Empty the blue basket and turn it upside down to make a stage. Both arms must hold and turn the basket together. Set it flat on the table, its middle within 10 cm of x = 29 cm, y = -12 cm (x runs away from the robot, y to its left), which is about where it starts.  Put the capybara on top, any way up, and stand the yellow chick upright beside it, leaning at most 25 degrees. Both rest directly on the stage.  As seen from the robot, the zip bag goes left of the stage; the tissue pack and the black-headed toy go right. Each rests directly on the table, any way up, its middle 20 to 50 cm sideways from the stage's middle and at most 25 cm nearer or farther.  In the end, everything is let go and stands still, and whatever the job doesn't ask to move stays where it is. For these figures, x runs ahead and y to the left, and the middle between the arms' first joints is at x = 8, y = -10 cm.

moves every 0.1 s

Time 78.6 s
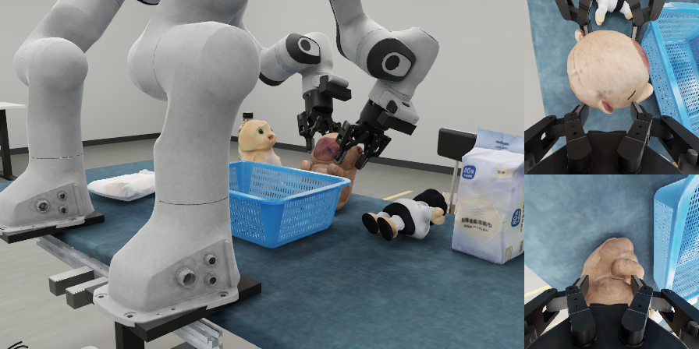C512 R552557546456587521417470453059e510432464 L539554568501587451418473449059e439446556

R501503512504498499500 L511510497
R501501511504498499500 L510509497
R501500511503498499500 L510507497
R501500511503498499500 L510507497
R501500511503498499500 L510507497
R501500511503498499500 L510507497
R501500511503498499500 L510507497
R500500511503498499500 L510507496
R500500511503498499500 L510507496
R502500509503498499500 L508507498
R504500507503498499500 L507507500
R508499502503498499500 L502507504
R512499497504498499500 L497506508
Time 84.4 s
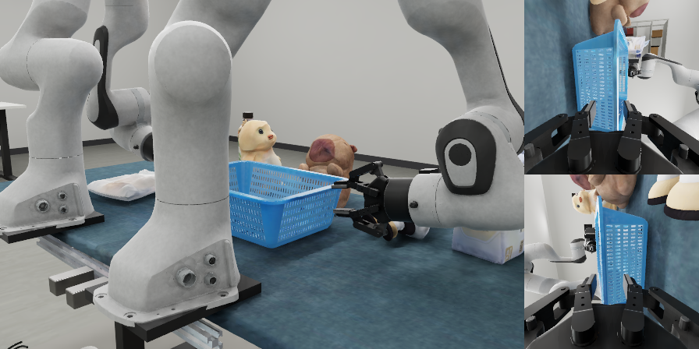C512 R536560478428516568509599486038e533442440 L458559551571519432513402486040e406431564

R503494496505500499500 L504497506496500496500
R503493497505500500500 L504497506496500496500
R502493497505500500500 L503497505496500496500
R502493496505501500500 L503497505496500496500
R502494496504501500500 L503497504496500497500
R502494496504501500500 L503497504496500497500
R502493496504501500500 L503497504496500497500
R502493496504500499500 L503497504496500497500
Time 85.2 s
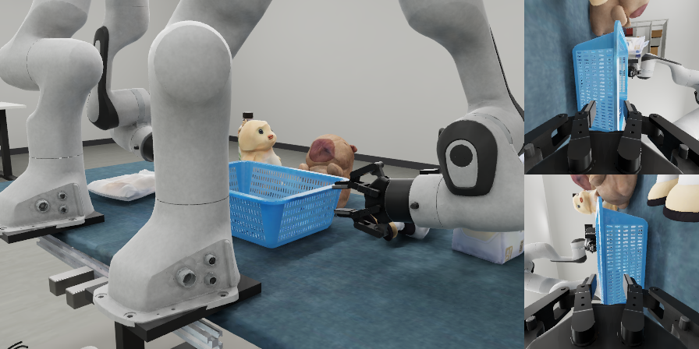C512 R537560478428516568509599487038e533442440 L458559552571518432512402487040e406432565

R501493497504500499500 L503497504496500497500
R501493497504500499500 L502498504496500497500
R501493496504500500500 L501499503497500498500
R501493496504500500500
R502493496504501500500
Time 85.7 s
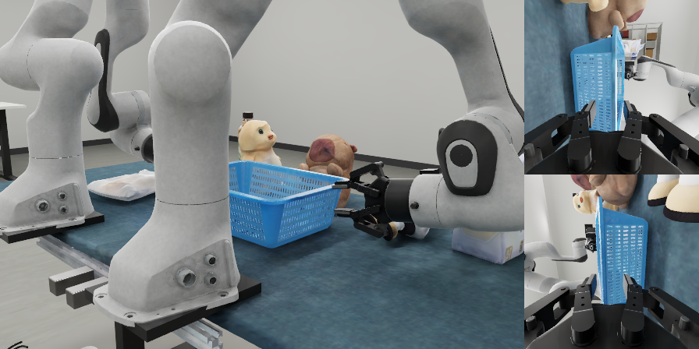C512 R537560478428516568509599487038e533442440 L459559553572515432510401490040e406433567

R502493496504501500500 L501499498
R502493496504501500500 L501499498
R501493496504500500500
R501493496504500500500
R501495497504500499500
